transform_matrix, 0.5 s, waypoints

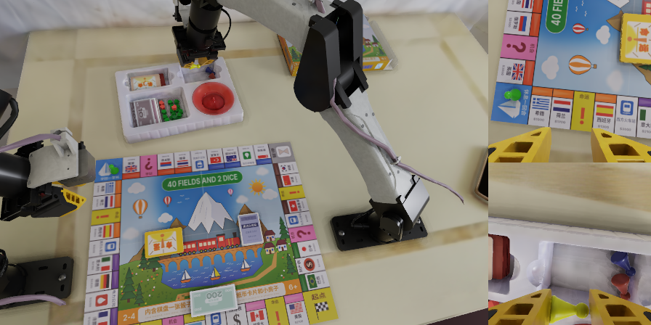R 441 -6 66, 21 18 -96, 25 -96 -13, 25. L 119 209 109, 5 -49 -87, -100 -10 0, 26. Camera -78 6 558, 43 -16 -89, -16 -98 10
right matrix: 0.947 0.246 0.205 0.441 0.210 -0.961 0.179 -0.006 0.241 -0.126 -0.962 0.066; gripper: 0.025
left matrix: 0.084 -0.995 0.049 0.119 -0.866 -0.097 -0.490 0.209 0.492 -0.002 -0.870 0.109; gripper: 0.026

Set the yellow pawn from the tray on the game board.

right matrix: 0.800 0.581 0.151 0.391 0.552 -0.811 0.196 0.015 0.236 -0.074 -0.969 0.093; gripper: 0.020
left matrix: 0.085 -0.995 0.049 0.119 -0.866 -0.098 -0.490 0.209 0.492 0.000 -0.871 0.109
